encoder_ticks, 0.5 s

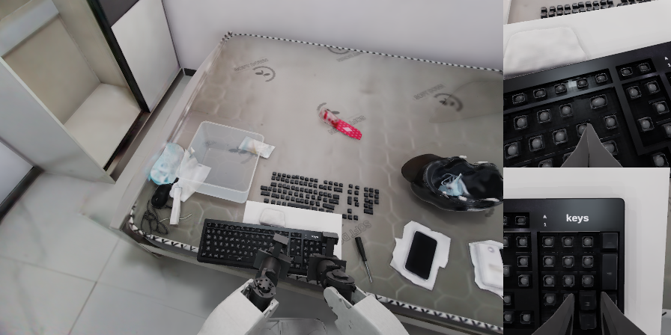R joints 26 -23 24 113 -48 -35 -47, 335 -157 158, 51 -6 -86, -12 -99 0, 22. L joints -14 19 -43 -97 19 20 -23, 377 -29 134, 73 -30 -62, -38 -92 0, 0. Torso joints -334. Base. Camera 161 61 970, 54 0 -84, 0 -100 1
2341,1791,2326,3333,1506,1647,1508,22,1890,2267,1559,940,2259,2270,1784,0,-334,0,0,2048

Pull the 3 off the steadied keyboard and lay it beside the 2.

2349,1817,2307,3323,1539,1635,1535,21,1890,2267,1559,940,2259,2270,1784,0,-334,0,0,2048
